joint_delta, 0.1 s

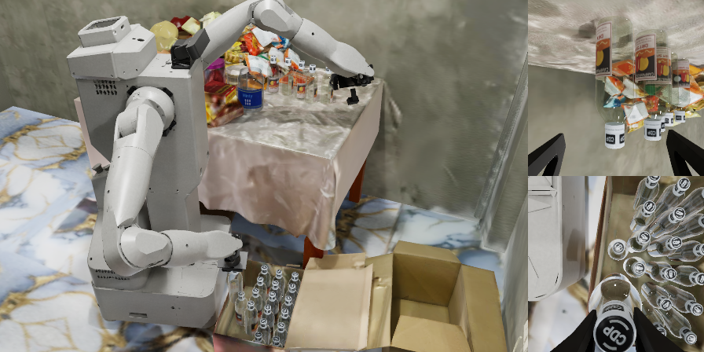R joints -25 -73 77 118 -11 -25 31, 279 -224 394, 0 40 -91, 100 0 0, 29. L joints -50 178 -4 -72 37 38 91, 635 435 872, -40 78 -49, -89 -46 0, 79. Camera 525 -1473 1678, -9 82 -56, 99 11 0

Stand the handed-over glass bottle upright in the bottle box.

R504505502497500504493471 L487505481518525490506501
